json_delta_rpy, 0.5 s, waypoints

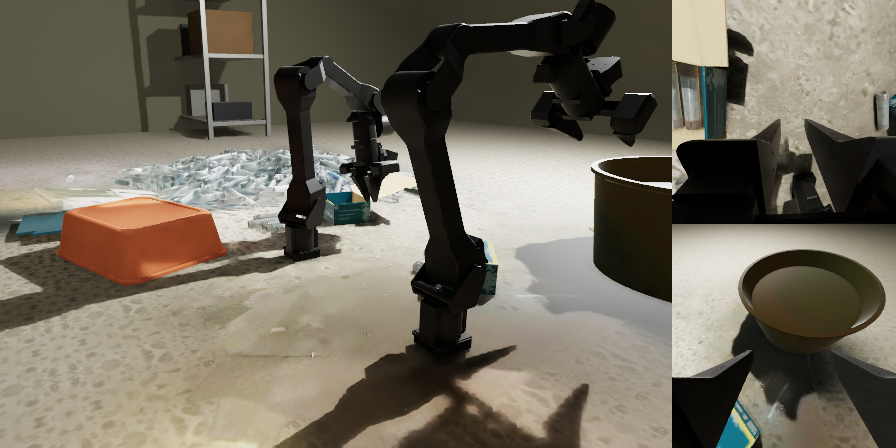R 351 -222 289, 76 1 -65, 2 -100 0, 86. L 229 290 97, 4 -15 -99, 1 -99 15, 27. Camera -483 -732 389, 49 82 -28, 86 -51 0

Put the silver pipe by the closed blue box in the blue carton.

{"right": {"position": {"x": 0.0, "y": 0.1, "z": 0.2}}, "left": {"position": {"x": -29.6, "y": -198.9, "z": -21.9}, "rotation": {"roll": -19.3, "pitch": 1.7, "yaw": 23.9}, "grip": 0.33}}
